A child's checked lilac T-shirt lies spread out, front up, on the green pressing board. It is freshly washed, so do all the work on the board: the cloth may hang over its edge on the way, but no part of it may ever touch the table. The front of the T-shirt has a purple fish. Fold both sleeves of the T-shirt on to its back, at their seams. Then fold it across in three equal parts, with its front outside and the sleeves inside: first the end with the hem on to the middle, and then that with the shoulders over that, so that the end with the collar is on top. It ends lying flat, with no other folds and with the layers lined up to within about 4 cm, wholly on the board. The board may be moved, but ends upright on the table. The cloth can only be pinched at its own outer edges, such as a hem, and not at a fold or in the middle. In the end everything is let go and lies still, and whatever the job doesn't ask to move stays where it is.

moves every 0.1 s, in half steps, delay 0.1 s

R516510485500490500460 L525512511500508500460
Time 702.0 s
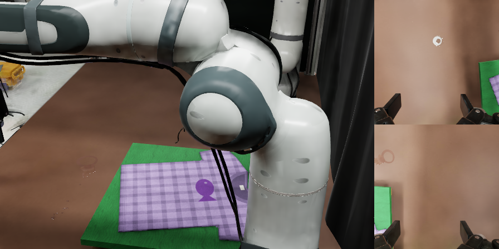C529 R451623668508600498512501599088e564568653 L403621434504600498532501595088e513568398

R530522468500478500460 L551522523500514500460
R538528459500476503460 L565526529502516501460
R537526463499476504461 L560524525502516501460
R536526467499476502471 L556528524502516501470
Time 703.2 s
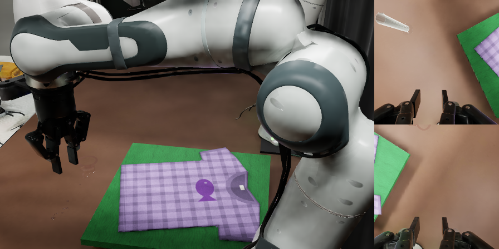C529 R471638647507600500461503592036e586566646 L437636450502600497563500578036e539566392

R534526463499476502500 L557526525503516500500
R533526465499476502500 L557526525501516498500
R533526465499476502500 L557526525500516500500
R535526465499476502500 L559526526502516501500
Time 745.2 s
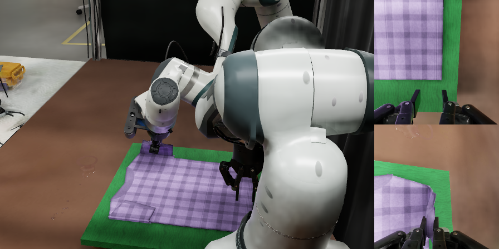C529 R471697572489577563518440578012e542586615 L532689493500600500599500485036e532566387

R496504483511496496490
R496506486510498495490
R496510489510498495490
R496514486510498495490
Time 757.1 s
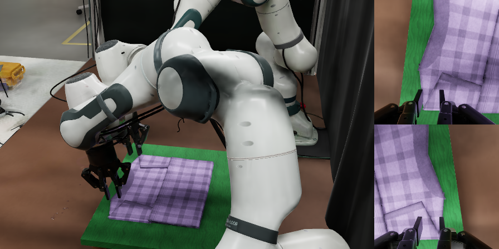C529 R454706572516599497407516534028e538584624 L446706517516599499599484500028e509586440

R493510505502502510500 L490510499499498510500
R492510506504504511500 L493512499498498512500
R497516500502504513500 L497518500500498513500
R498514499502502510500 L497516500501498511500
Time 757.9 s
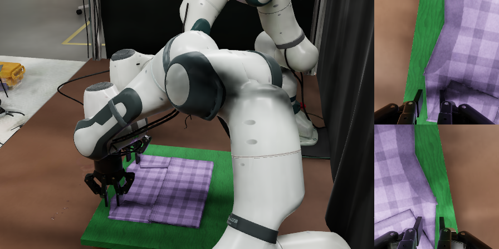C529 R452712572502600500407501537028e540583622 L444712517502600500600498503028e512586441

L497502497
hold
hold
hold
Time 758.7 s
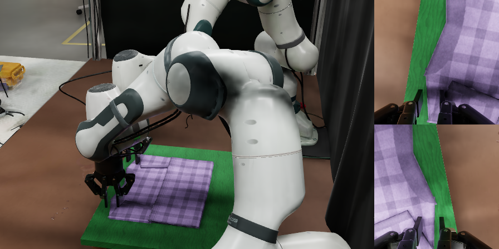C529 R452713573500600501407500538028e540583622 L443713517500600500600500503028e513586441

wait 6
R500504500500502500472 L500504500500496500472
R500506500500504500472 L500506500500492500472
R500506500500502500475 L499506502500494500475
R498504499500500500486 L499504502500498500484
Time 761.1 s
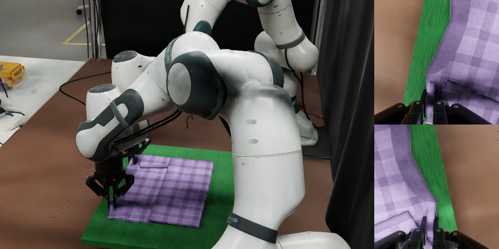C529 R451713573500600501408500539011e542582623 L443713517500600500600500507012e514585440

R515406497494498526490 L514408496513502522490
R541378498490498533490 L540376490516504527490
R558394500491496532490 L552384482515504526490
R568422500494494532490 L563414478512504529490
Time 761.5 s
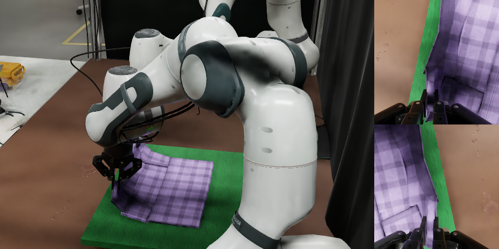C529 R456694571483598495408486537011e555573631 L448695517486599509599514505012e520575426

R579428496496492533490 L576424478512506529490
R583450495497492529490 L576446478509508526490
R572470498497492521490 L561464478507506522490
R562484495499492520490 L557480483507504519490
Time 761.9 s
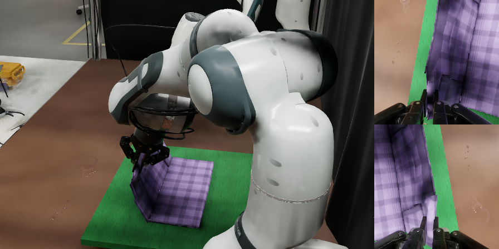C529 R472680570463592490411468532011e573566646 L463681514468593518595532502012e523568405

R541486495498496514490 L543484489505504512490
R549494497498496514490 L541488485504504514490
R556500495500492518490 L548494483503506518490
R576502491500490521490 L571498484505508522490
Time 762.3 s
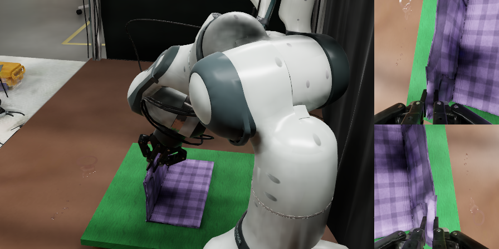C529 R482678569453588488414458528011e582566651 L474679512459589522591542500012e524566397

R552500500501496514490 L546494486504504514490
R541508498501496514490 L533504489504504514490
R551522493504492517490 L543516487503506518490
R572530490502490520490 L567524486503508521490
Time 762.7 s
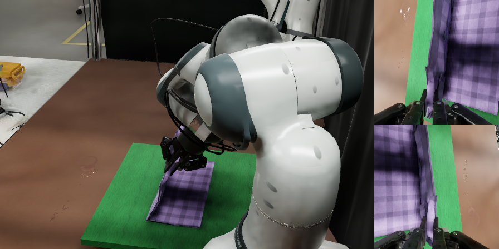C529 R493680567444582487418447522011e591566653 L485680510451583526585552496012e526566393

R547514498501496514490 L542510491503504515490
R535522499503496515490 L526516494503502515490
R541540495507492516490 L531534492500506518490
R552552494506492518490 L549548492500506521490
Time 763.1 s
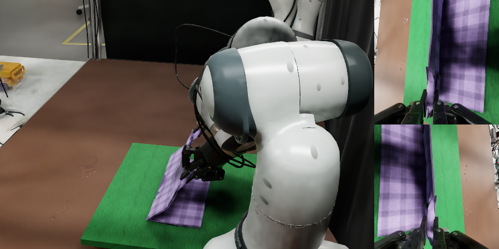C529 R504685566435575486424437516011e597567651 L496685508442576529578562493012e528566395

R532534496502496513490 L532530496501504517490
R517530496504496511490 L513520500501502514490
R514534499505496510490 L504522498501502511490
R515536497503498508490 L508528499501504511490
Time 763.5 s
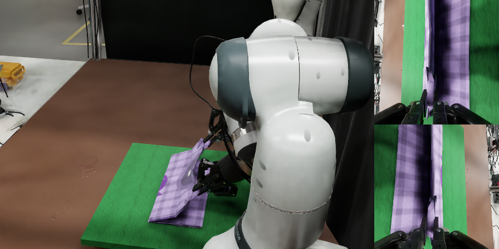C529 R510693565429569486430429511011e596567646 L502693507435570530571570490012e531567402

R511526496502498507490 L509522502502502510490
R507520498502498507490 L503512503501502508490
R506518500502498507490 L503508503499502507490
R507516498 L503508503
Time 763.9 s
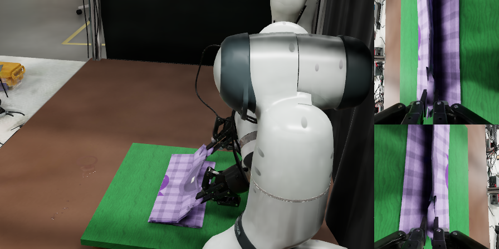C529 R512698565425565487434426508011e592567642 L504699506432566531567574488012e533568409

R508514499500498503490 L502506501502500507490
R507514501502498504490 L502508501502502507490
R507514501 L503508503502502507490
R507512501502500501490 L500502503
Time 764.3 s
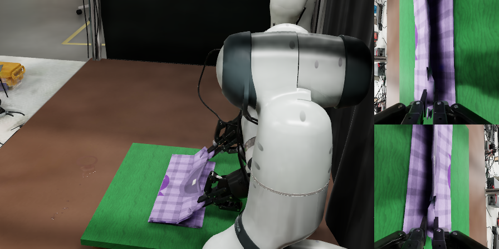C529 R513701565424563487436424506011e589567640 L506702506430564531564576488012e534568412

R503504500 L497496503
L497494503
L497494503
L497494503
L497494503
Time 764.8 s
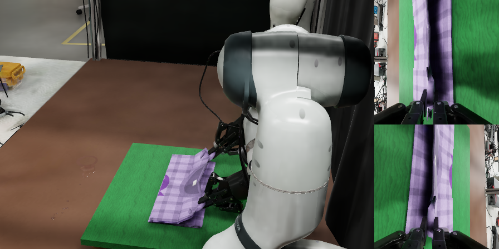C529 R514701565423563487436423506011e588567639 L506702506429563531563576488012e535569413

L497496500
L498496499
hold
hold
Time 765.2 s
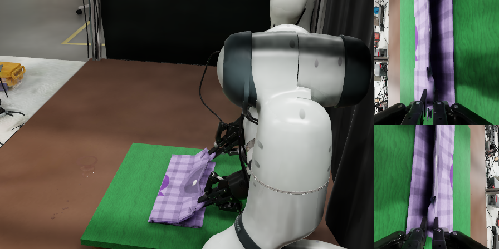C529 R514702565423563487436423506011e588567639 L505702507429563532563577488012e535569413

R506496502500500500525 L504494498500500500525
R512490502500500500525 L511490496500500500525
R514482502502502486524 L514484493493498486524
R513478503503504471515 L513480490489496472515
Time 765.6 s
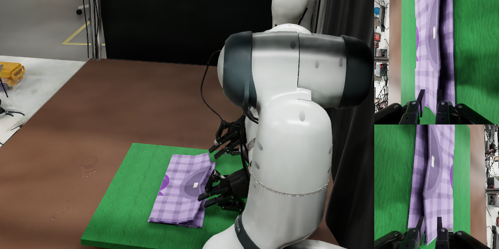C529 R515701565424564487435424506026e590567640 L507701506430564531564576488025e534568411

R507474504504504464505 L505474494487494466507
R510478506504504467500 L506476492486496467500
R513478503504504467500 L514482493486496467500
R512476502504504464500 L511480496486496467500
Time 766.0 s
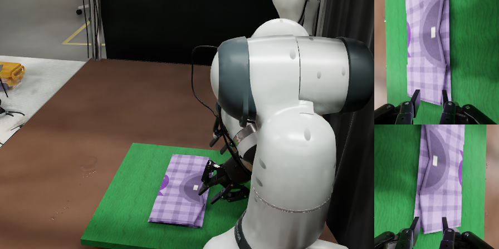C529 R517696565441580491419442507036e595567648 L509696505446581523580558485036e531566401

R509476502504504464500 L505476497486496467500
R509476502504504464500 L508478497486496467500
R506472500504504467500 L508478499487496466500
R503472500504504464500 L506476500487496466500
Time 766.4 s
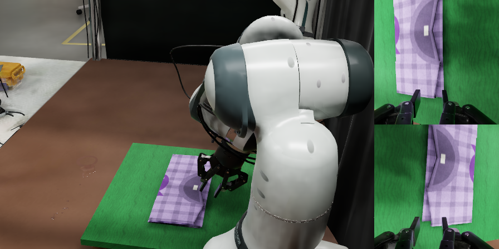C529 R519691566463593495407464510036e591566655 L510691504466593513592536484036e529566396

R498474499504504464500 L503474500488496468500
R497476497504504464500 L503476500488496468500
R494478495503504466500 L502476504487496466500
R494476495503504466500 L496478507487498466500
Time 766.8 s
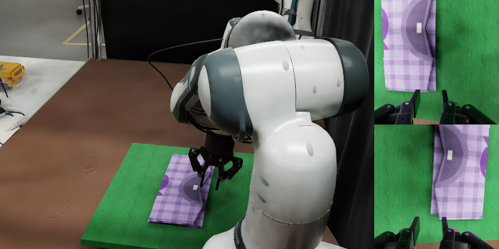C529 R519686566488599499402488513036e586566656 L510686504488599504598512486036e527566395

R494484498501502480500 L496488507493500481500
R495494496 L503498505
R504504498 L507504501
hold
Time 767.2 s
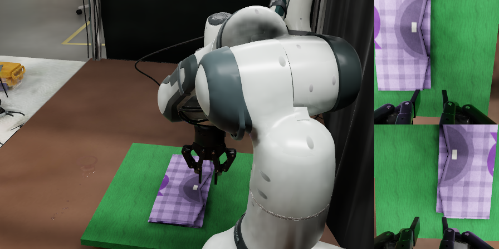C529 R519684566501600500401501514036e582566653 L509684505500600499599500486036e526566397

R496498502
R496498502
hold
hold
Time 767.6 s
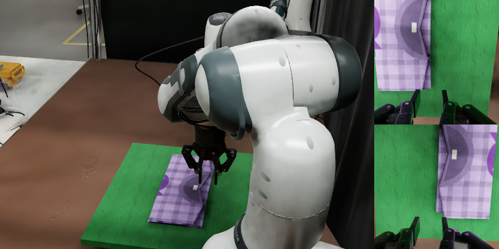C529 R518684566500600500401500514036e583566654 L509684505500600500599500486036e526566397

hold
hold
hold
hold
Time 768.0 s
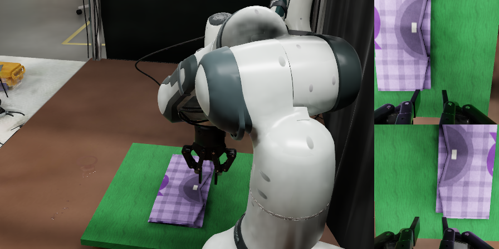C529 R518684566500600500401500514036e583566654 L509684505500600500599500486036e526566397

hold
hold
hold
hold
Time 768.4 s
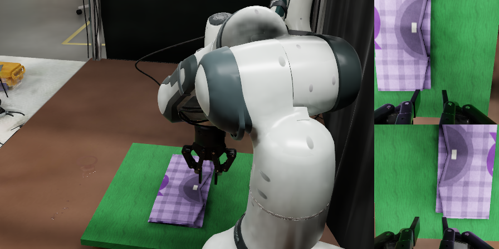C529 R518684566500600500401500514036e583566654 L509684505500600500599500486036e526566397

hold
hold
hold
hold
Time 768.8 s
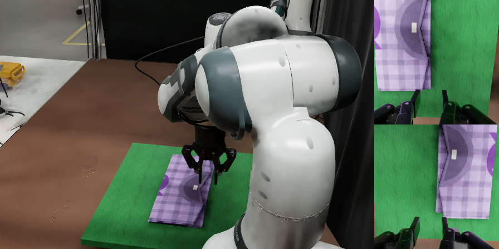C529 R518684566500600500401500514036e583566654 L509684505500600500599500486036e526566397

done
